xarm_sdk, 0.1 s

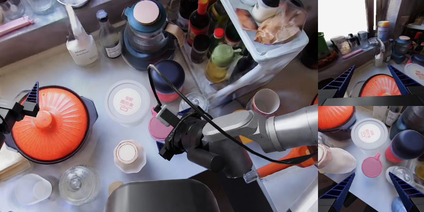R 317 -64 141, 36 44 -82, 77 -64 0, 103. L 438 327 279, 93 -24 -29, -25 -97 0, 103. Camera 132 -24 1060, 27 -2 -96, -6 -100 0
right.set_servo_cartesian([316.7, -64.1, 140.8, -179.8, -34.8, 50.2])
right.set_gripper_position(850)
left.set_servo_cartesian([438.4, 326.8, 278.8, -179.1, -73.1, -15.6])
left.set_gripper_position(850)

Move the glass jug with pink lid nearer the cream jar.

right.set_servo_cartesian([318.3, -64.3, 140.0, -179.9, -34.8, 50.1])
